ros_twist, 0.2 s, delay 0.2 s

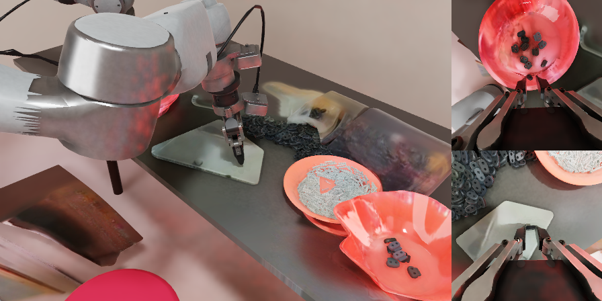R 622 -84 32, 18 -9 -98, -49 -87 0, 21. L 503 205 61, 9 19 -98, 90 -43 0, 19. Camera 234 -652 573, 42 68 -61, 85 -53 0

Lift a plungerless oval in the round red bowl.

right_twist: {linear: {x: 0.000, y: 0.001, z: -0.013}, angular: {x: 0.01, y: -0.01, z: -0.01}}
right_gripper: {position: 0.034}
left_twist: {linear: {x: 0.000, y: 0.000, z: 0.000}, angular: {x: 0.00, y: 0.00, z: 0.00}}
left_gripper: {position: 0.020}
